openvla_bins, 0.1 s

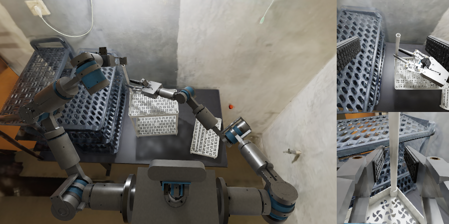R -224 -168 1159, -81 -28 52, 53 -73 44, 30. L -249 -223 889, -3 -23 97, 100 -6 2, 92. Camera 1318, -2 -52 -86

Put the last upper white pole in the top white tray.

128 128 128 130 127 127 0 128 128 128 128 128 128 255
